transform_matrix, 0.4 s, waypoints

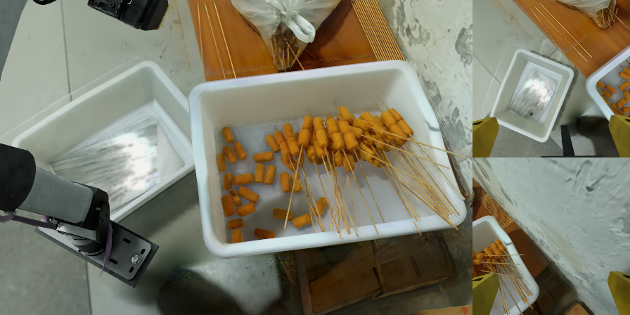R 276 -259 314, 82 -2 -57, -2 -100 1, 94. L 275 355 307, 43 0 -90, -1 -100 -1, 94. Camera -78 -16 802, 38 21 -90, 47 -88 0
right matrix: 0.568 -0.023 0.823 0.276 -0.007 -1.000 -0.024 -0.259 0.823 0.008 -0.568 0.314; gripper: 0.094
left matrix: 0.901 -0.013 0.434 0.275 -0.017 -1.000 0.005 0.355 0.434 -0.012 -0.901 0.307; gripper: 0.094

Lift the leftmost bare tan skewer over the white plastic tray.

right matrix: 0.568 0.017 0.823 0.272 -0.037 -0.998 0.047 -0.249 0.822 -0.057 -0.566 0.305; gripper: 0.036
left matrix: 0.916 0.056 0.397 0.290 0.059 -0.998 0.005 0.353 0.397 0.019 -0.918 0.288; gripper: 0.034
